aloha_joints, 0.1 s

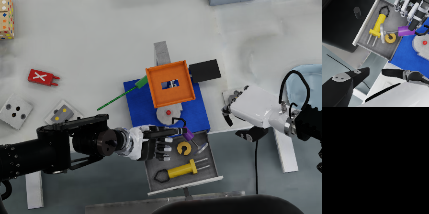R joints 41 -52 26 105 -104 13 1, 336 -139 174, -24 39 -89, 79 60 5, 17, tips -15 125 191, -16 170 200, -26 128 150, -48 134 144, -69 139 137. L joints -72 18 15 -84 -42 20 14, 351 -32 125, 37 -93 -4, 22 13 -97, 19, tips 57 135 191, 60 177 200, 60 136 146, 80 139 136, 101 145 128. Camera 95 35 1181, 29 -1 -96, -5 -100 0
[-1.249, 0.315, 0.262, -1.462, -0.733, 0.356, 0.249, 0.20, 0.057, 0.135, 0.191, 0.060, 0.177, 0.200, 0.060, 0.136, 0.146, 0.080, 0.139, 0.136, 0.101, 0.145, 0.128, 0.722, -0.900, 0.458, 1.829, -1.820, 0.223, 0.019, 0.18, -0.015, 0.125, 0.191, -0.016, 0.170, 0.200, -0.026, 0.128, 0.150, -0.048, 0.134, 0.144, -0.069, 0.139, 0.137]

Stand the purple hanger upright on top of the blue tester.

[-1.262, 0.323, 0.282, -1.491, -0.673, 0.351, 0.206, 0.00, 0.057, 0.135, 0.191, 0.060, 0.177, 0.200, 0.060, 0.136, 0.146, 0.080, 0.139, 0.136, 0.101, 0.145, 0.128, 0.713, -0.919, 0.467, 1.811, -1.804, 0.210, 0.044, 0.23, -0.015, 0.126, 0.191, -0.016, 0.169, 0.200, -0.026, 0.128, 0.150, -0.048, 0.134, 0.144, -0.069, 0.139, 0.137]
